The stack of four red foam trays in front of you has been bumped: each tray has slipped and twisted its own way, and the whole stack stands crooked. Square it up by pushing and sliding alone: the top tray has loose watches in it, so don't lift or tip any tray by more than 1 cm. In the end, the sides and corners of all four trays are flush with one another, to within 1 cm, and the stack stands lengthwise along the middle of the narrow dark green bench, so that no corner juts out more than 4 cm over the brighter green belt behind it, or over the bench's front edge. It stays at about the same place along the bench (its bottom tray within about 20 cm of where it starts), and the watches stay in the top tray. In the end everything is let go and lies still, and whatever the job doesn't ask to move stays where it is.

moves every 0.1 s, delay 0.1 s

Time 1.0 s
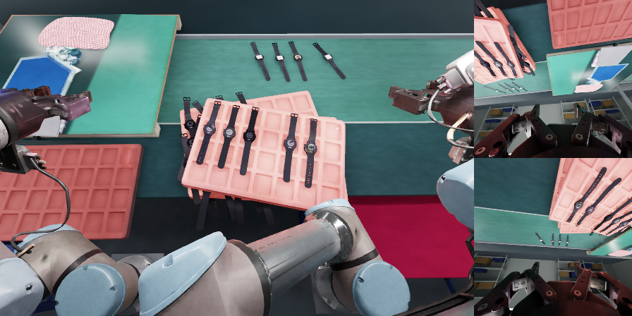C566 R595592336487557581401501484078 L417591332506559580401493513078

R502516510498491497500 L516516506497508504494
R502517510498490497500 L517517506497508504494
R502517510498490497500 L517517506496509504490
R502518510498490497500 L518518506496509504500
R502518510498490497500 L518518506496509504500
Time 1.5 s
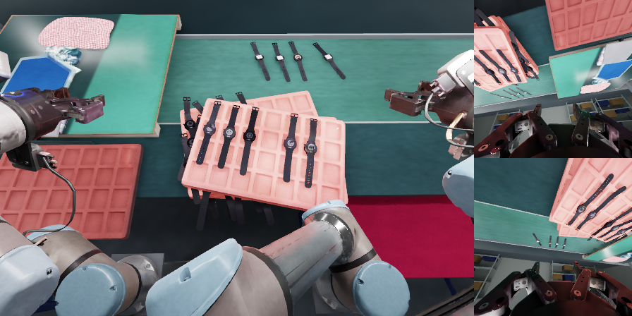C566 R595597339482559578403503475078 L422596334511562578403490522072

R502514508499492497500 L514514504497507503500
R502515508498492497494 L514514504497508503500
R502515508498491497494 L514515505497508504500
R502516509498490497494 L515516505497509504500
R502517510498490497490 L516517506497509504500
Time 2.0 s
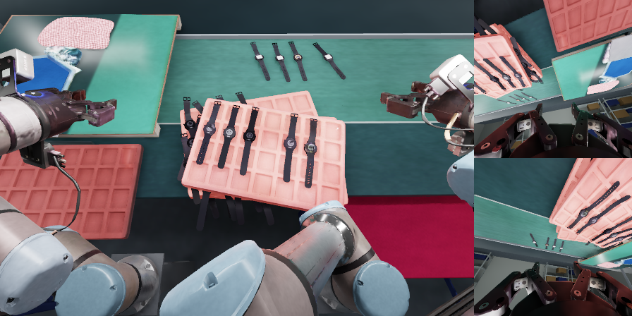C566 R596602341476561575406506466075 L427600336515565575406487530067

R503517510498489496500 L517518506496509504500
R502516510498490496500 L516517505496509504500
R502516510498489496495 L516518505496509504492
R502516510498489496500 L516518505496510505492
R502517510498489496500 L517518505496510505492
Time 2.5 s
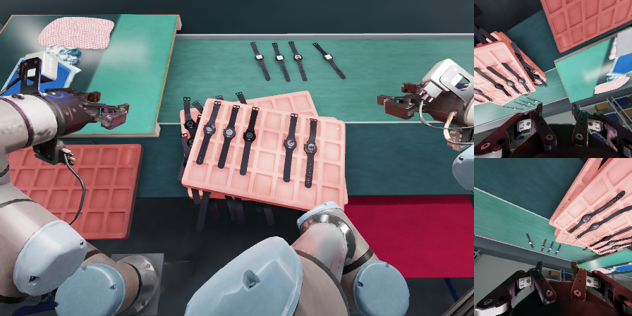C566 R596607344471564571411508456068 L432606337519568570409484540067

R503518510498489496500 L517519506496511505490
R503518510498489496500 L517519506496511505500
R502515508498490497500 L514516505497509504500
R502516508498490497495 L514516505497509504494
R502516508498489497495 L514516505497509504495
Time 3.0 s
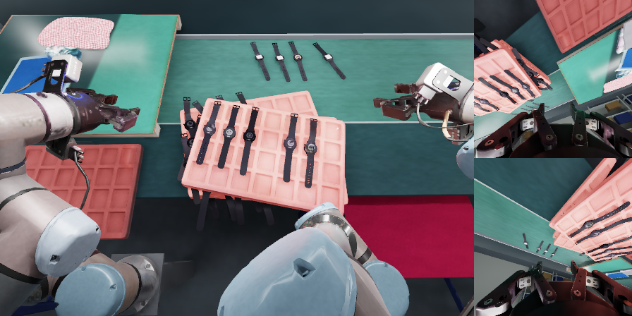C566 R597612347465567566417510446067 L436611339523572565415482550058

R502517508498489496495 L515517505496510504500
R502518509498488496490 L516518505496511504500
R502518509497488496500 L516518505496511505500
R502514508498490497500 L513513504497509504500
R502514507498490496495 L513514504497509504493
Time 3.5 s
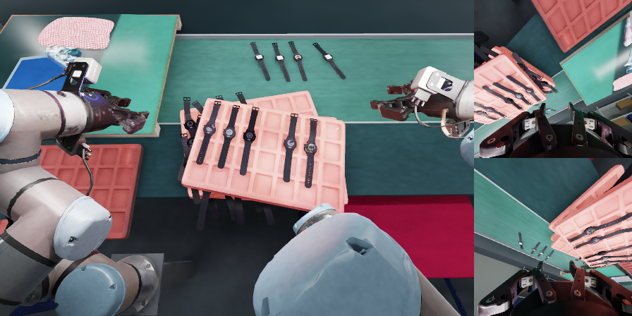C566 R597617349461570560424512436060 L441616340526576560422480559053

R502515507498489496500 L513514504497509504493
R502517508498488496500 L514516505496510504493
R502518508497488496500 L514517505496511505490
R502518508497488496500 L514516505496511504500
R502518508497488496500 L514517505496511505494
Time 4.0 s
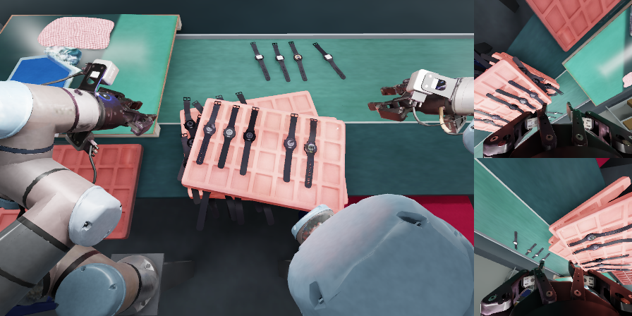C566 R598622352457573554432513428057 L445621341528579554429479567046

R502519508497487496500 L514517505496512505494
R502519508497486496500 L514518505496512505495
R502520508497486495500 L514519505495513505500
R502517507498488496500 L512517504496511505500
R502518507498487496491 L512517504496511505494
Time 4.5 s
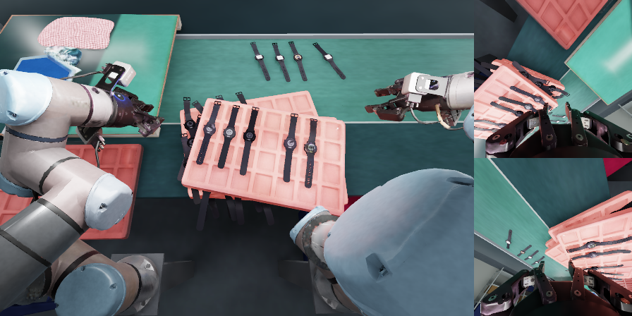C566 R599627354453576545443513419057 L449627342530583547439479576041

R502518507498487496491 L512517504496512505494
R501519507497486495491 L513518504495512505494
R501520507497485495490 L513520504495513506490
R501516506497488496495 L510515504496511505500
R501517505497488496495 L510516504496511505493
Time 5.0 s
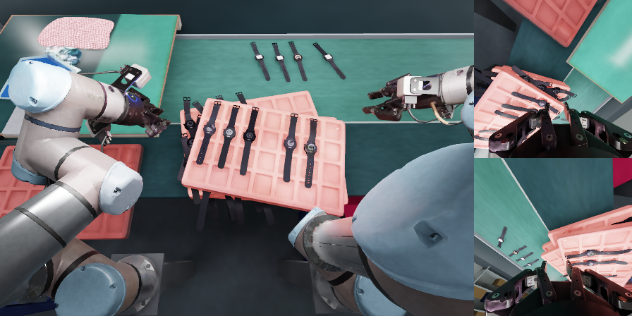C566 R599633356451579537456514411048 L452632343530587539450480584035

R502517505497487496495 L510517503495512505493
R502519506497486495500 L511518503495513505500
R502519506497486495490 L511519503495513506500
R502520506497484495492 L511520503495514506493
R502521506497484495500 L510520503494515507494
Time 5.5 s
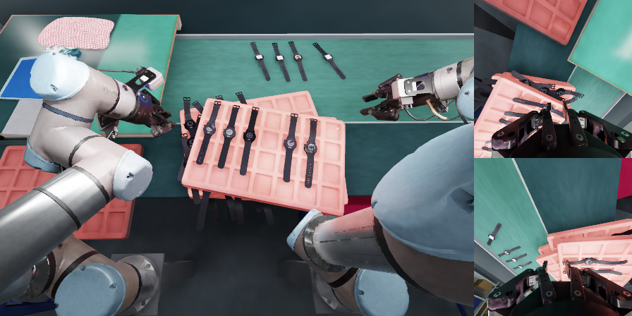C566 R600638357451583527469513406043 L455638344530590531462481591028

R502522506497483494500 L511521503494515507494
R501520505497485495500 L509519503495514506494
R501520504497484495500 L509519503495514506491
R501520504497483495500 L508520503494515506494
R501521504496483495500 L508520502494515506494
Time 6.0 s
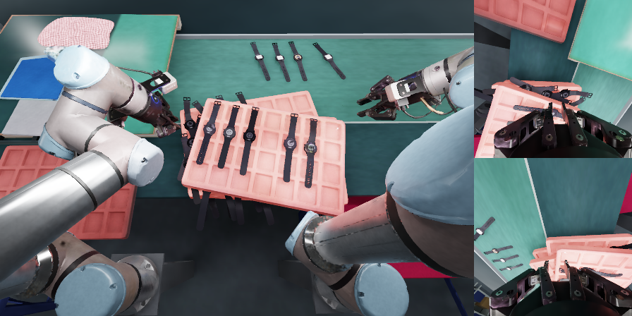C566 R600644359452586517485511402038 L458644345528594522477484596022

R501519503497485495500 L507518502495514506494
R501518503497485495491 L506517502495513506491
R501517503497486495491 L506516501495513506494
R501516502497487495491 L505515501495512505494
R501515502497487496490 L505514501496512505494
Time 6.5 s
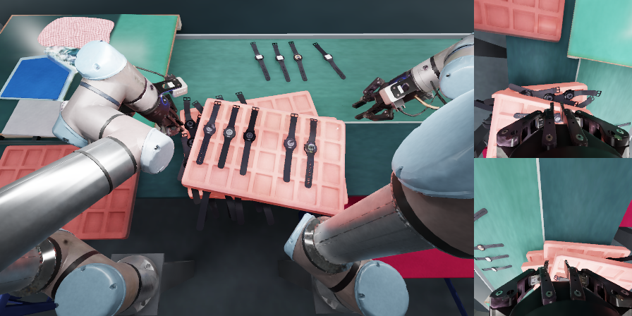C566 R600650360454589506502508400034 L460649345524596513492489599012

R501514502497488496495 L504513501496511504500
R501510501498491497500 L503510501497508503500
R501510501498492497495 L503509501497508503494
R501509501499492498500 L502509501497507503494
R500509501499492498500 L502508501497507503494
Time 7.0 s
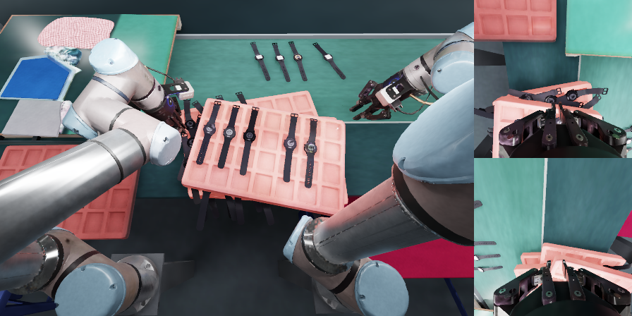C566 R601653360457590500512505401029 L460652346521597507502493600009

R500509501499492498490 L502508501497507503490
R500508501498493498500 L502508501498507503500
R500508501498493498500 L501507500498506503500
R500507500498494498500 L501507500498506503500
R500506500499494498504 L501506500498505502500
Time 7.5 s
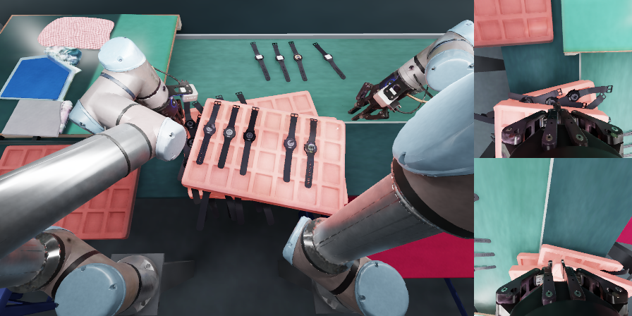C566 R601655360460591495520503402019 L461655346519598503509495599000

R500506500499495498506 L501505501498505502500
R500505500499495498506 L501505501499504502500
R501504501499496499506 L501504501499503502500
R501504501499496499500 L501504501499503502500
R501504501499496499500 L501504500499503502500
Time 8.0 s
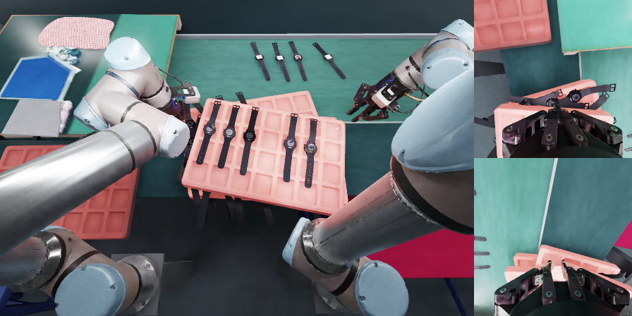C566 R601657360461592492525502403025 L461656346517599501513497599000

R500505500499496499500 L501504500499504501500
R500505500499496499500 L501504500499504501500
R500505500500496499500 L501504500499504501500
R500505500500496498500 L501504501499504501500
R500504501500496498500 L501504501498504502500
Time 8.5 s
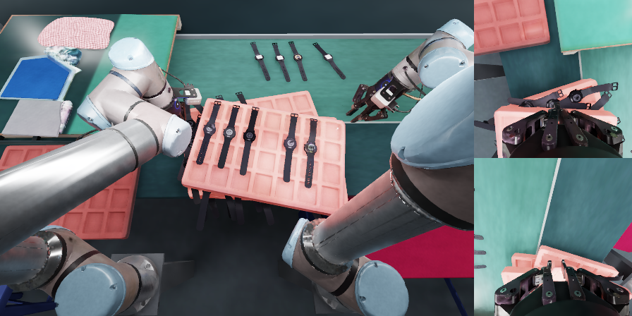C566 R601658360463592490528501404025 L461658346515599499517498599000

R500505501499496498500 L501503501498504502500
R500504500499497499500 L500502501499503502500
R500503501 L500502500
hold
hold
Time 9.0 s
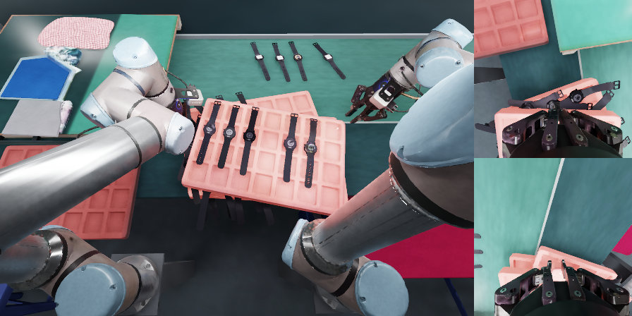C566 R601659360464593488531500405025 L461659346513599497520500598000

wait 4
R500505498 L502504500
R499511497 L504509500
R498516495 L505514500
R497521494 L506518499
R496517494 L507515499
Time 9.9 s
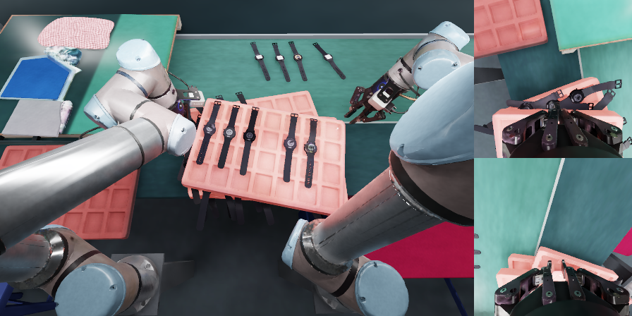C566 R601662360465593488532500405025 L462661346513599497520500598000

R495512493 L508511498
R494507494 L508506498
R493504494 L508503498500500499500
R493501496 L507500499
R494500497 L507499500
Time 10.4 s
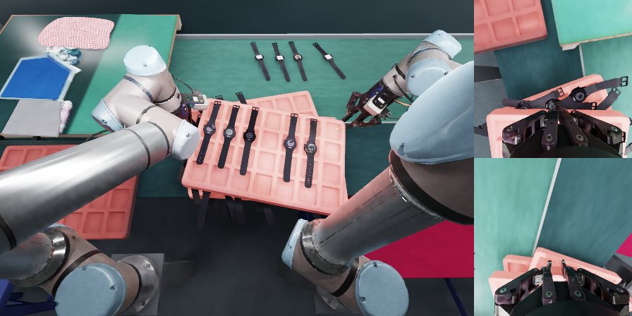C566 R599665358464593488532500405025 L464663345513599498520500598000

R493499503500500501500 L503499499500499499500
R492499508500498501500 L500499498500497499500
R490499513500497501500 L497499497500496499500
R489499518500496501500 L495499496500495499500
R487499520500495501500 L494499495500495499500
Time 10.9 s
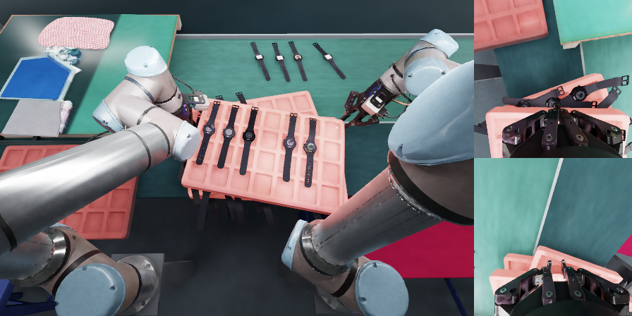C566 R597665360465593487534500406025 L464663345514599498518500598000

R488499518500495501500 L495499496500495499500
R488499519500495500500 L495499495500495499500
R487499519500495500500 L495498495500495499500
R487499520500495500500 L495498495500494499500
R488500517500495500500 L496498496500495499500
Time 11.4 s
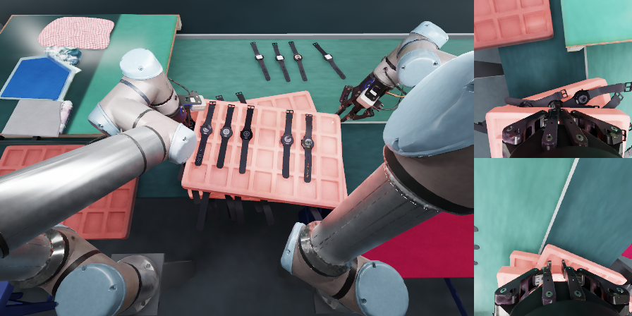C566 R594664366465593485538500408025 L462663343514599498513500599000

R488500518500495501500 L496499496500495499500
R487500518500495501500 L496499496500495499500
R486499519500495501500 L496499496500495499500
R487499517500495501500 L496499496500495499500
R486499518500495500500 L496499496501495499500
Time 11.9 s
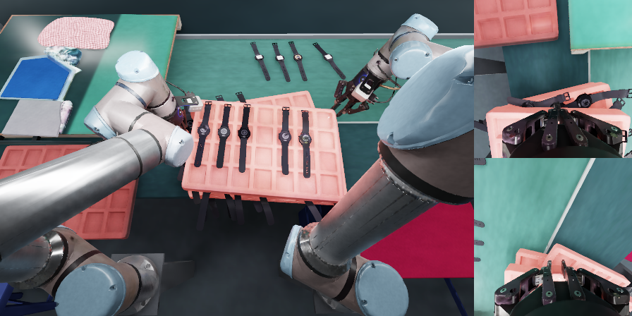C566 R591664371466593484543500410025 L461663342514599499508500600000

R486499518500495500500 L496498495501494500500
R485499519500495500500 L496498495501494500500
R487500517500495501500 L497498496500495500500
R487500517500495501500 L497499496500495499500
R486500518500495501500 L497499496500495499500
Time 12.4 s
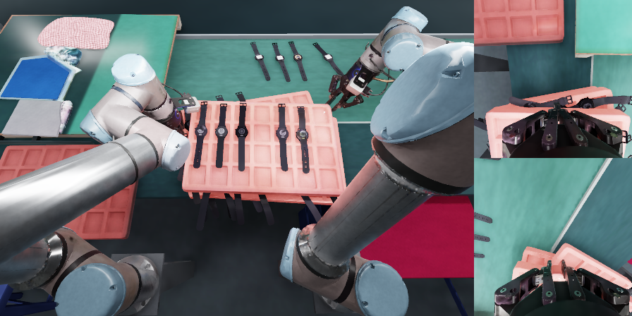C566 R588664377467593482548500412025 L459663341514599500502500600000

R485499518500495501500 L497499495500495499500
R486499517500495500500 L497499496500495499500
R485499517500495500500 L497498496500495499500
R485499517499495500500 L497498496501495499500
R484499518499494500500 L497498495501494499500
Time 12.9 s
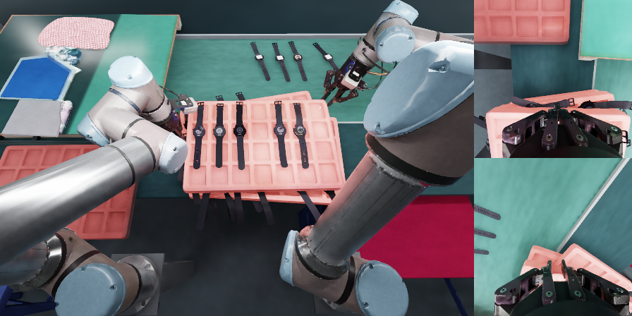C566 R585664382468593481552500415025 L458664340514599500497500600000

R486499516499495501500 L498499496501495499500
R485500516500495501500 L498499496501495499500
R485500517500495501500 L498499496500495499500
R484500518500495501500 L498499496500495499500
R485499516500495501500 L499498496500495499500
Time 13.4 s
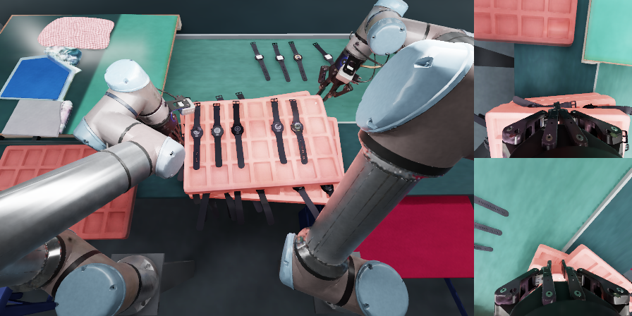C566 R581664388469593479557500418025 L456664338514599501492500600000

R485499516500495501500 L499498496500495499500
R484499516500495500500 L499498496500495500500
R483499517500495500500 L498499496500494500500
R485499515500495500500 L499499496501495500500
R485500515499495500500 L499499496501495499500
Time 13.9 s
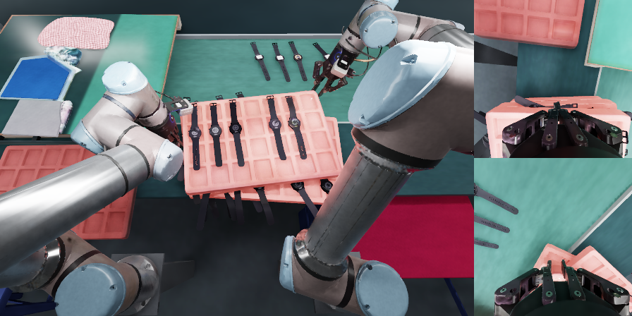C566 R577664393470593477561500421025 L455664337514599502486500599000

R485500515499495501500 L499499496501495499500
R489500511499496501500 L499499497500496499500
R492500508 L499500497
R499500509500499500500 L494500497
R504500511 L489501496
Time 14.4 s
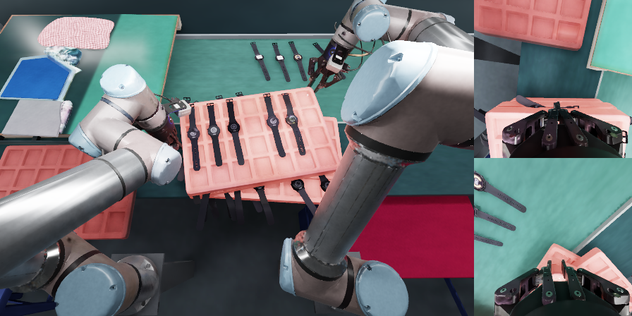C566 R574664397471593475564500424025 L455664336514599502483500598000

R505500510 L489501496
R506502508 L490506497
R505505505 L494510498500500498500
R503507503 L496513498
R502508502 L497515499501500497500
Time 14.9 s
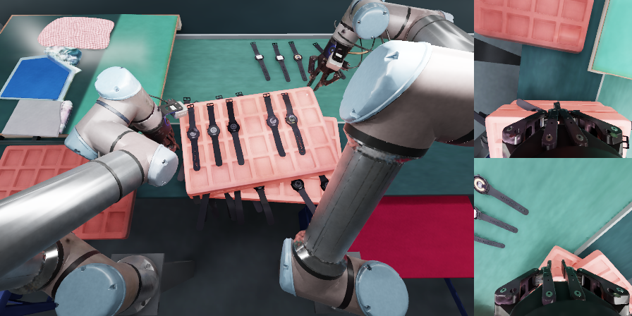C566 R575664399471593475564500423025 L452665335515599502482500598000

R502508502 L498515499501500496500
R502508501 L498514499501500496500
R501508500 L498513499501500496500
R501507500 L499512499
R501506500 L499511499
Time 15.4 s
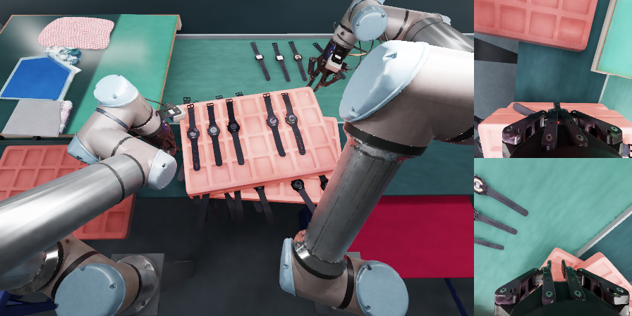C566 R576666400471593476564500423025 L452669335519598503482500598000

R500506499 L500510499
R500505499 L500509499500499498500
R500505499 L500508499
R500505499 L500508499
R500504499 L500507499500500498500
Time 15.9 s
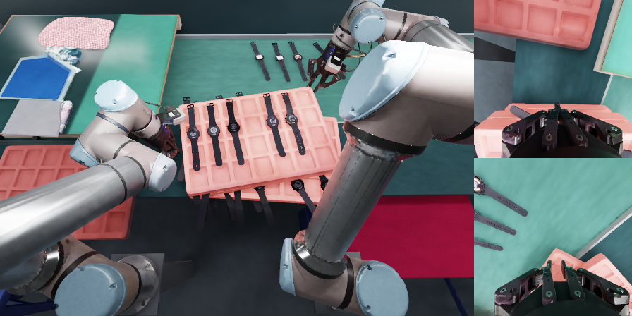C566 R575668400471593476564500423025 L452672335520598504482500598000

R500504499 L500506499
R500504499 L500506500
R500504499 L500505500
R500503499 L500505500500500498500
R500503499 L500505500
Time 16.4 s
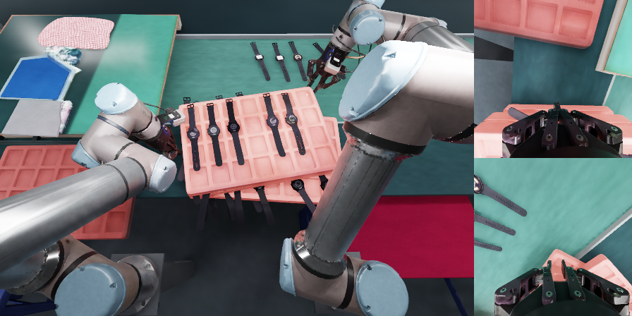C566 R575669399471593476564500423025 L452674335521598504482500598000

R500503499 L500505499
R500503499 L500504499
R500503499 L500504499
R500503499 L500504499
R499502499 L500504500500500499500
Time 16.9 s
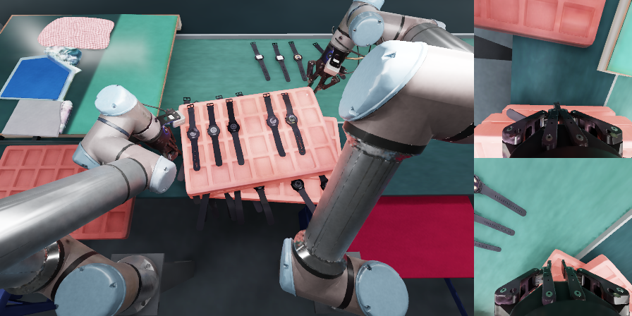C566 R575670399471593476564500423025 L452675335523597504482500598000

R499502499 L500505500
L500504500
L500503499
L500502499
hold
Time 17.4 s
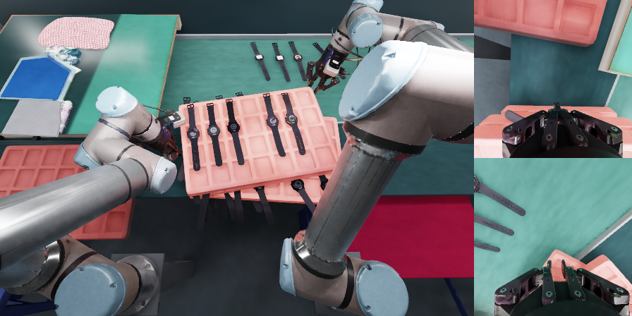C566 R575670399471593476564500423025 L452676335523597504483500598000

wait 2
R498499498 L503500501500499499500
R495499496500499500500 L506500502
R494499495 L508500502
R494498494 L509499503501500499500
R494498495 L508498504
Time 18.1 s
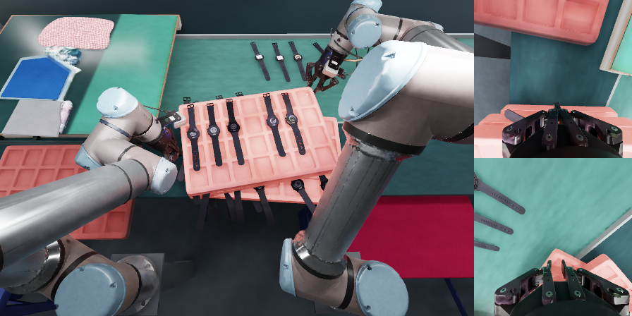C566 R574671398471593475565500424025 L454676335524597504482501598000

R494499496 L508496504
R495498497 L506495504502500499500
R496497498 L505494504
R499497495 L504494503
R502498493499501501500 L505494503501501499500
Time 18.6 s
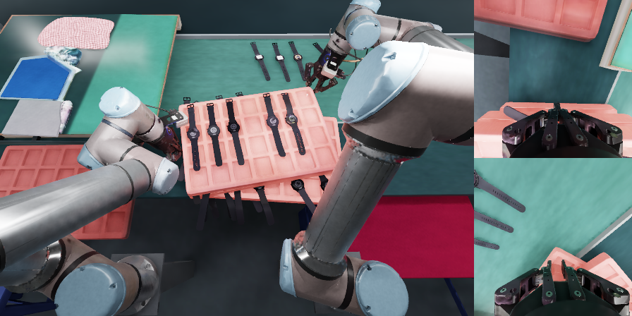C566 R573670397472593476565500424025 L455676335524597505482500598000

R506498489 L507495504501503499500
R510499486499503501500 L509495505501504499500
R510498488499503501500 L509495505501504499500
R512499486500503501500 L511496505501504499500
R513499486500504501500 L511496505501504499500
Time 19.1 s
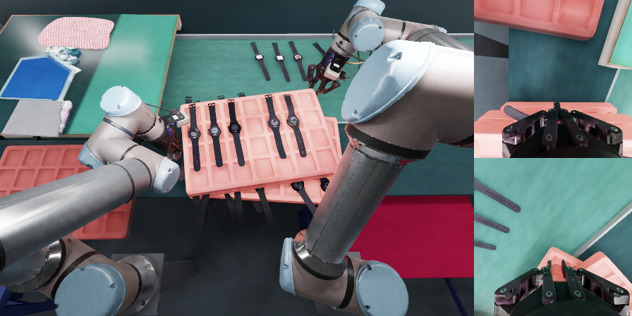C566 R576670394471592476563500422025 L456676336524597504484500599000

R511499488500503501500 L510496505501503499500
R512499487500504500500 L511496505501504499500
R512498486500504500500 L511496505501504499500
R510498488500503500500 L510497505501504499500
R512498486500503500500 L511497505501504499500
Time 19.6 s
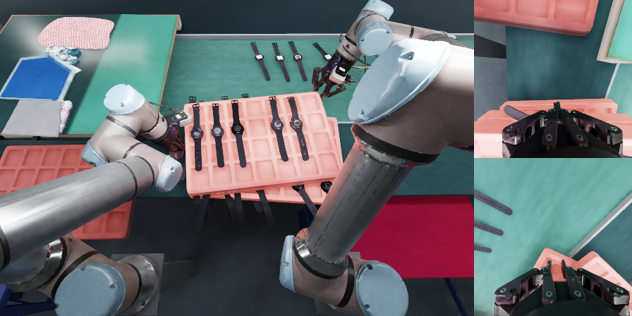C566 R580670391470592477560500420025 L458676336524597504488499599000

R513498485500504500500 L512497505501504499500
R500500500500500500500 L500500500500500500500
R500500500
R498501503
R498501502 L495500498
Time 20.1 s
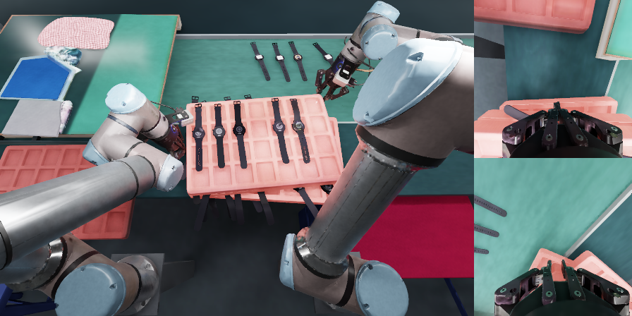C566 R581670389470592477559500419025 L458675337525597503489499599000

R498500502 L495500498
L495500498
L497499499
L498499500
hold
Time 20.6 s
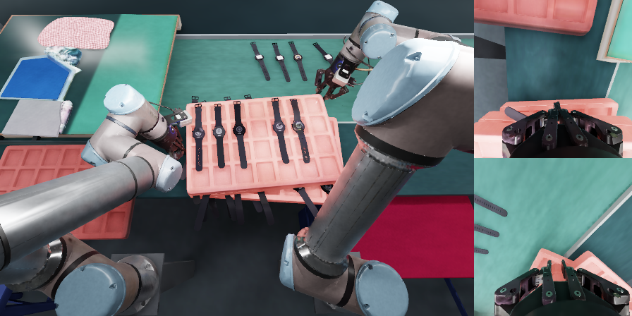C566 R581670389470593477559499420025 L457676336524597503488499599000

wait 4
L499500506500500499500
L496500511500500497500
L494500516500501496500
L494501520500501496500
L495501522501501495500
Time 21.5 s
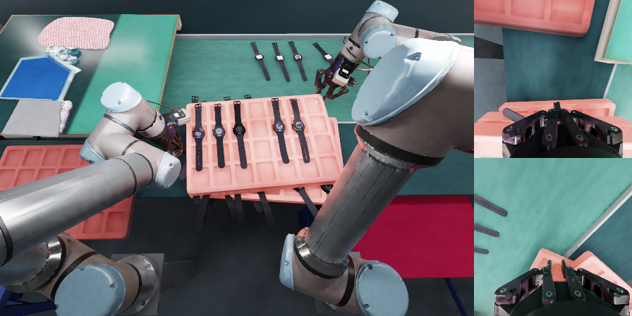C566 R581670389470593477559499420025 L456675339527596503489500599000

L497502524501501495500
L498502525501501495500
L499502520500500496500
L499501520500500496500
L499501520500500496500
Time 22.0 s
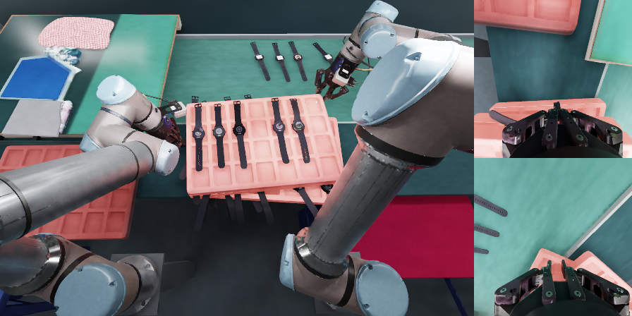C566 R581670389470593477559499420025 L455676345531595504489500599000

L499501522500501495500
L499501524501501495500
L499501520500501496500
L499502520501501496500
L499502520500501496500
